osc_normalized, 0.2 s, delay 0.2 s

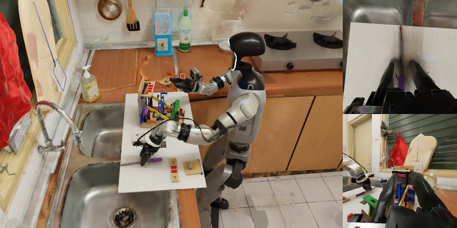R 312 -85 165, 74 51 44, 58 -81 -3, 31. L 386 271 26, 46 17 -87, 31 -95 -2, 26. Camera 143 1033 919, 12 -76 -64, -99 -16 0

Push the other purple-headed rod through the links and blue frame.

[0.000, 0.000, 0.000, 0.000, 0.000, 0.000, 0.16, 0.000, 0.000, 0.000, 0.000, 0.000, 0.000, 0.31]
